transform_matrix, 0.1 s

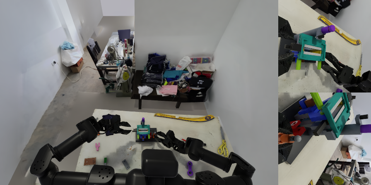R 403 -45 68, 54 66 -53, 78 -63 1, 19. L 384 163 193, 25 -74 -63, -96 -27 -6, 29. Camera -62 75 1182, 63 3 -77, 7 -100 1
right matrix: 0.328 0.776 0.539 0.403 0.412 -0.631 0.658 -0.045 0.850 0.006 -0.527 0.068; gripper: 0.019
left matrix: 0.124 -0.961 0.245 0.384 -0.621 -0.268 -0.736 0.163 0.774 -0.061 -0.631 0.193; gripper: 0.029

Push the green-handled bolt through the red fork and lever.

right matrix: 0.330 0.776 0.538 0.404 0.412 -0.631 0.657 -0.045 0.849 0.005 -0.528 0.059; gripper: 0.000
left matrix: 0.233 -0.866 0.444 0.324 -0.482 -0.499 -0.720 0.157 0.845 -0.046 -0.533 0.162; gripper: 0.030
